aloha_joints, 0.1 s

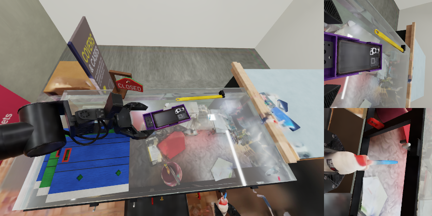R joints 71 -56 27 -112 -19 -30 -36, 31 -252 49, 69 15 -71, 21 -98 0, 32. L joints 114 117 79 -115 52 0 -13, 375 16 196, 22 -86 -47, -97 -25 -1, 103. Camera 164 26 656, 50 -10 -86, -8 -99 7
[1.984, 2.041, 1.374, -2.012, 0.914, 0.004, -0.225, 1.00, 1.248, -0.986, 0.479, -1.957, -0.331, -0.516, -0.634, 0.31]

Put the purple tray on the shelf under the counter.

[1.998, 2.057, 1.368, -1.996, 0.907, -0.002, -0.222, 0.96, 1.193, -0.993, 0.463, -2.010, -0.356, -0.456, -0.628, 0.21]
